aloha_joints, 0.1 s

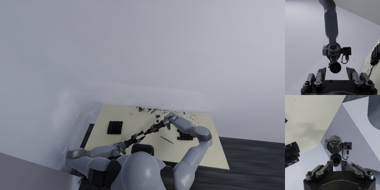R joints 24 52 -91 72 -94 -3 77, 382 -29 195, -49 83 -26, -81 -33 48, 18. L joints 38 -35 51 -99 33 -21 -49, 366 -1 180, 49 -84 25, -32 -44 -84, 50. Camera -71 4 1266, 65 4 -76, 9 -99 3
[0.671, -0.617, 0.889, -1.731, 0.570, -0.371, -0.850, 0.55, 0.411, 0.899, -1.587, 1.258, -1.649, -0.054, 1.344, 0.20]

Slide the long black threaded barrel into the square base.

[0.674, -0.618, 0.889, -1.740, 0.561, -0.359, -0.850, 0.48, 0.411, 0.899, -1.587, 1.258, -1.649, -0.054, 1.344, 0.12]
